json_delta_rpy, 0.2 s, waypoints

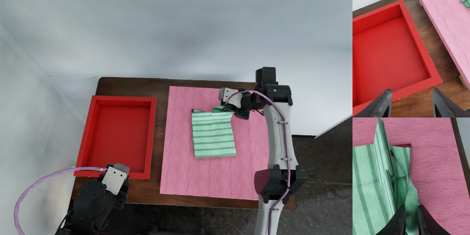R 517 -139 201, 23 58 -78, 97 -13 19, 11. L 220 209 244, 75 -14 -65, -29 -95 -14, 40. Camera 101 24 951, 43 3 -90, 7 -100 0

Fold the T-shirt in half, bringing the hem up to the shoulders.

{"right": {"position": {"x": -1.0, "y": -0.8, "z": 1.6}, "rotation": {"roll": -0.1, "pitch": -0.4, "yaw": 0.5}, "grip": 0.00}, "left": {"position": {"x": 0.8, "y": 0.9, "z": 0.5}, "rotation": {"roll": -0.1, "pitch": 0.1, "yaw": 0.1}, "grip": 0.45}}
